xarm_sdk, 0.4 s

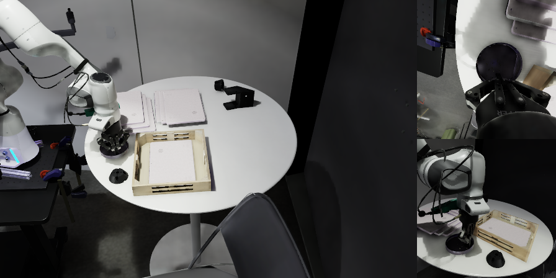R 457 -112 15, 0 -1 -100, 91 41 0, 2. Camera 828 -1202 1006, 0 76 -65, 100 0 0
arm.set_servo_cartesian([457.1, -112.2, 14.8, -179.8, 0.2, 114.4])
arm.set_gripper_position(20)

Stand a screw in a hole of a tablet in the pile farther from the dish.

arm.set_servo_cartesian([456.2, -110.9, 53.6, -179.8, 1.8, 113.8])
arm.set_gripper_position(13)
